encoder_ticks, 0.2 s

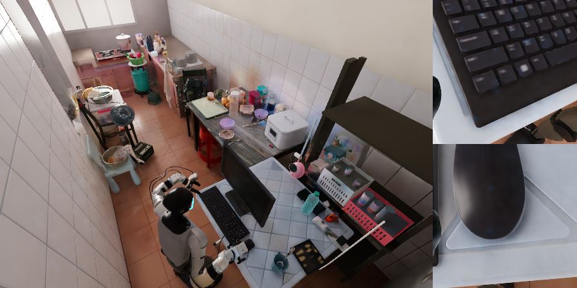R joints 25 -23 -54 -45 86 71 -28, 150 -306 101, 66 -23 -71, -45 -88 -14, 74. L joints -38 64 -12 9 -45 48 -55, 324 154 116, 37 -74 -56, -71 -62 34, 83. Camera -290 -469 1364, 58 44 -68, 61 -79 0
2334,1792,1433,1537,3029,2854,1729,74,1614,2772,1910,2146,1532,2598,1423,83

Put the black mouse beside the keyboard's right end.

2384,1823,1367,1518,3049,2838,1797,75,1614,2772,1910,2146,1532,2598,1423,83
